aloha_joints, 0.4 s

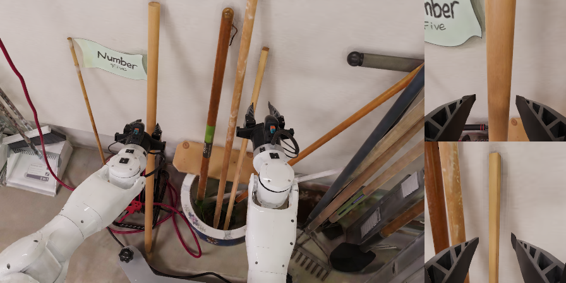R joints -70 -97 90 -74 -5 19 9, 670 -111 858, 96 18 -24, 16 -98 -9, 44. L joints 54 -63 -34 -55 -56 6 21, 650 217 714, 87 0 -49, -3 -100 -7, 55. Camera 100 -62 1784, 44 7 -90, 15 -99 0
[0.945, -1.103, -0.585, -0.966, -0.978, 0.100, 0.373, 0.62, -1.220, -1.689, 1.578, -1.297, -0.096, 0.340, 0.148, 0.50]

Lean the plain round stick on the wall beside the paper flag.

[1.054, -0.960, -0.616, -1.283, -1.011, 0.154, 0.498, 0.64, -1.220, -1.689, 1.578, -1.297, -0.096, 0.340, 0.148, 0.50]
